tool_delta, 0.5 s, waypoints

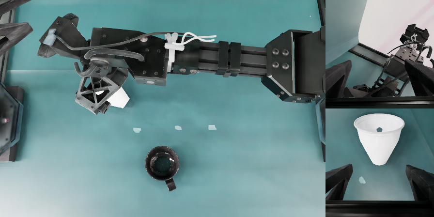R -119 577 206, -13 99 8, 53 0 85, 68. L -195 329 227, 95 -9 31, 26 -37 -89, 68. Camera 690, -1 97 26, 100 1 0

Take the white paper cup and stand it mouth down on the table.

R492499572500498499501 L500500500
